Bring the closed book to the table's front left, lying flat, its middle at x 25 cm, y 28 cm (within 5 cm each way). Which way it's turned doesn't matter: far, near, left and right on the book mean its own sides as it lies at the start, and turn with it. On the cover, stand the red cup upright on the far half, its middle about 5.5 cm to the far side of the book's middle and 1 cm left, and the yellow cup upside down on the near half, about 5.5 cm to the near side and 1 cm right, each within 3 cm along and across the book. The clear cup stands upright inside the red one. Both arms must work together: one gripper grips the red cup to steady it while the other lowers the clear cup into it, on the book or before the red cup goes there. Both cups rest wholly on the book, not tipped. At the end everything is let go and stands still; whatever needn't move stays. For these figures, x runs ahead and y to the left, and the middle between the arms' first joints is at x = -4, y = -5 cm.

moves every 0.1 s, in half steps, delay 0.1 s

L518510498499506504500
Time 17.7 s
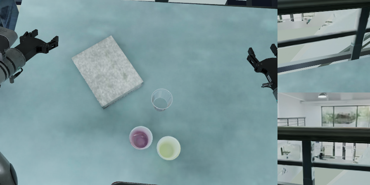C572 R595688343484526595599499517064e581679221 L433690356529558576594498466065e420671250

L535520493497512508500
L553528491495516511500
L561530491494518513500
L565532491494520513500
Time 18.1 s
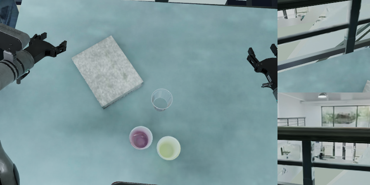C572 R595688343484526595599499517064e581679221 L441695354531562572591503458065e421672250

L565532489496520513500
L563534489494520513500
L563532489494520513500
L563530491496520513500
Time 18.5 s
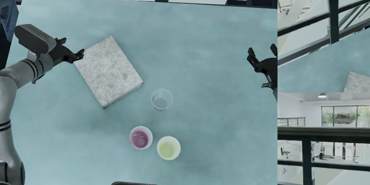C572 R595688343484526595599499517064e581679221 L455702352535568564582511444065e425672253

L565532489494520513500
L563532491494520513500
L563532491496520515500
L563532489496518515500e509490519
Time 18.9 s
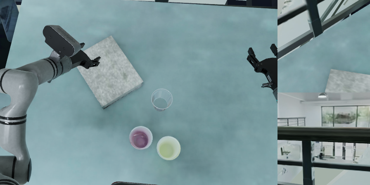C572 R595688343484526595599499517064e581679221 L466709350536574557573515434065e428671256

L561530491496518513500e507486521
L534514497499512506500
L528510500499510506500
L534516497497510508500
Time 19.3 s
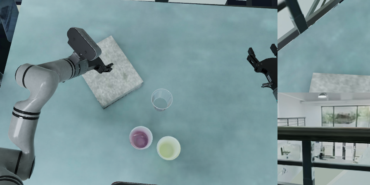C572 R595688343484526595599499517064e581679221 L475714348536578551565518426065e431669260

L536516495499512506500
L528512496499510504500
L522510497499506504500
L522506499499506504500e498488512
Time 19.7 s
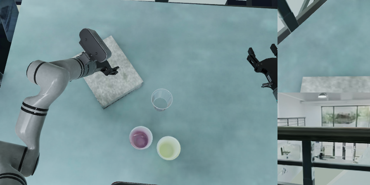C572 R595688343484526595599499517064e581679221 L480718347536581547559520421065e433668262

L518508500e493488511
L512502502500504502500
L514504500500506502500
L514504500501506504500
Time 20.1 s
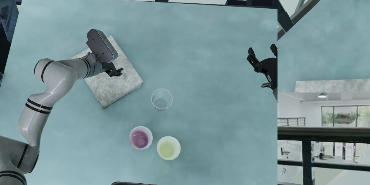C572 R595688343484526595599499517064e581679221 L484720347535582545556520419065e433667264

L512502498
L508500499
L504500499
hold
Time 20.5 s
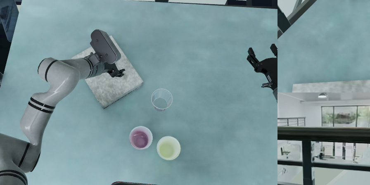C572 R595688343484526595599499517064e581679221 L485720346535582544554521418065e434666265

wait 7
L516502512
L531506522
L544506526500502500500
L548506528
R487506494497492492500e528490486 L547512530
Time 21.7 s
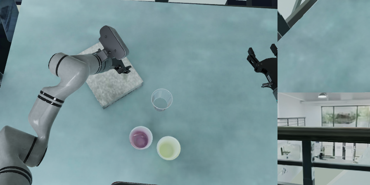C572 R595688343484526595599499517064e582679221 L492722351535583544554521418065e439663268

R476510487494484485500e540486484 L540518529500502500500e534468530
R475514481491478477495 L527530522e527472522
R467516480488474475495 L515534522
R461516479488472475494 L508540517
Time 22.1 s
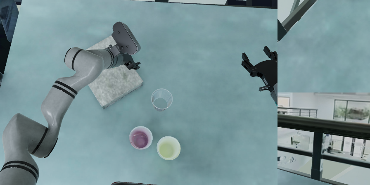C572 R589691340476533591595489529062e587677219 L498727356535583544552521418065e446658273

R461514481490472473500 L512540514
R461516481490472473500 L499524504
R461516481488472473500 L487508492
R463516479488472473494 L463508481498494500500
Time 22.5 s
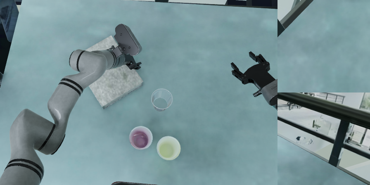C572 R581695336465546582584476549058e594673221 L499733358536582544552522417065e449657274

R463514481490472473495 L442514474496490503500
R463516481490472473494 L432510473498488500500
R463516481490470473500 L417516467496484503500
R463516481488470473495 L410520462495484505500e436528462
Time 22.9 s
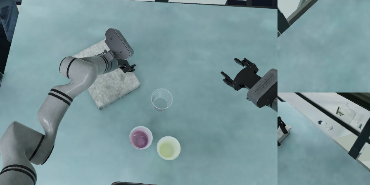C572 R571699331459560568563465569050e599668226 L491731354534581548559521422065e439664267

R463516481488472473500 L411522458495486505500e436522462
R463516481490472473495 L409522456495486505500
R463514481490472473500 L411522454495484505500
R463514481490472473495 L413522452495486505500
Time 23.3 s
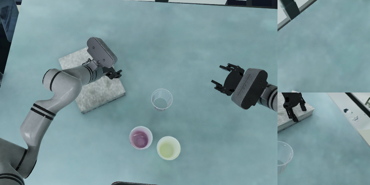C572 R564703327458572556544462582045e601663233 L479731348531581550565521427065e430669260

R463514483490472473500 L416522451495486505500
R463514481490472475495 L418520449495486505500
R463514483490472475500 L418520447495488505500
R465516483488472473495 L420518447495488505500
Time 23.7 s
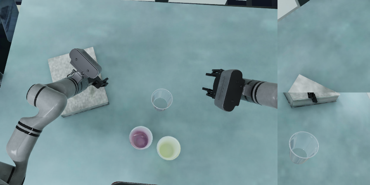C572 R555707322464584540516464592039e600658244 L465732339526581553571521433065e422673249

R463514483488472473500 L422518444495488505500
R463512483490472473495 L426516444495488505500
R461514481490472475500 L427516441494488503500
R459516481490472475500 L429514441494490503500
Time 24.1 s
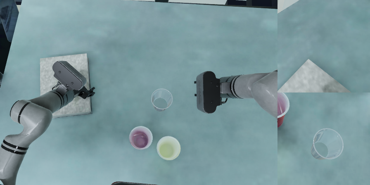C572 R549710319473592527494470595034e596653254 L455732331523581554575521437065e417674239

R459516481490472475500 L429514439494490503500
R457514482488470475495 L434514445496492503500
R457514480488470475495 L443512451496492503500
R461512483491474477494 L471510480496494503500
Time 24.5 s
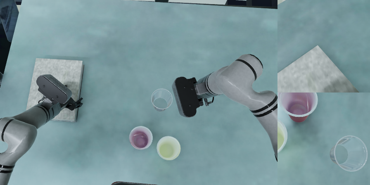C572 R540714314488598514467483593029e585648264 L444733321520582554578521440065e413674229

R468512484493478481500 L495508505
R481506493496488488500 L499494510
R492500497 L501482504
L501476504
